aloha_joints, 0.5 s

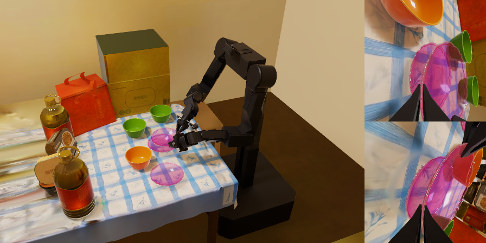R joints -21 14 46 -103 28 53 52, 402 -1 89, 65 26 -72, 67 25 70, 3. L joints 12 -2 -3 90 47 11 -62, 480 108 87, 56 -58 -59, 2 -70 71, 3. Camera 908 1487 1243, -28 -78 -56, -94 34 0
[0.206, -0.032, -0.046, 1.562, 0.816, 0.189, -1.081, 0.03, -0.369, 0.247, 0.810, -1.803, 0.487, 0.916, 0.903, 0.03]

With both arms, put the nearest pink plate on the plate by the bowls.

[0.250, -0.018, -0.073, 1.465, 0.818, 0.157, -1.022, 0.00, -0.389, 0.281, 0.816, -1.752, 0.529, 0.871, 0.827, 0.00]
